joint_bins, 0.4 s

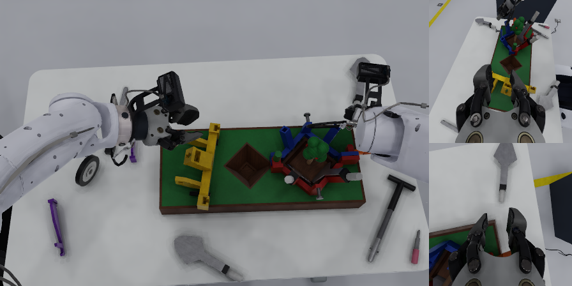R joints 2 -54 -42 -77 47 38 2, 594 -311 100, 61 -18 -77, -23 -97 5, 37. L joints -17 -60 59 -73 11 -40 32, 516 87 231, 15 -89 -43, -99 -17 0, 34. Camera 139 72 1019, 39 -2 -92, -6 -100 0

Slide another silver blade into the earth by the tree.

108 122 136 151 135 119 119 87 126 125 133 128 126 129 132 82
